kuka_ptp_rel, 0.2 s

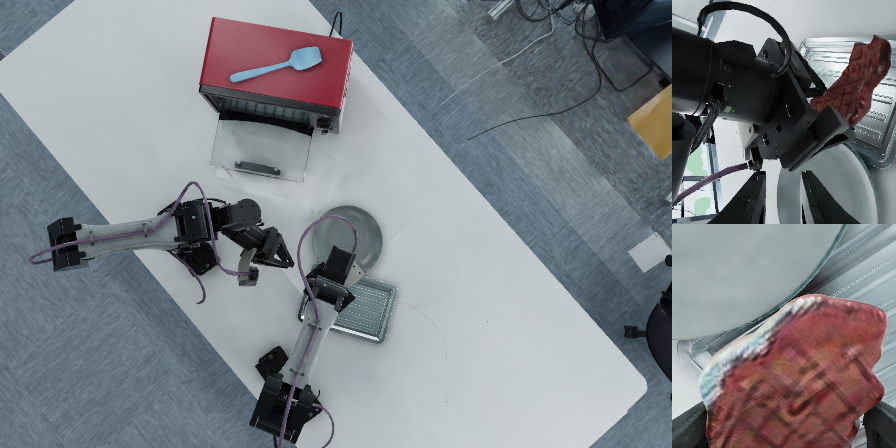R joints 33 93 57 -55 0 27, 225 -85 67, 0 0 -100, 10 -100 0, 66. L joints -25 48 31 -20 41 89, 184 21 197, 26 -85 -46, -56 26 -79, 15. Camera 286 -36 1358, 3 6 -100, 81 -58 0

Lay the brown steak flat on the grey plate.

R: PTP_REL {A1 -0.16, A2 3.81, A3 5.81, A4 -2.11, A5 -0.05, A6 -0.10}
R: GRIP(25.6)
L: GRIP(15.1)
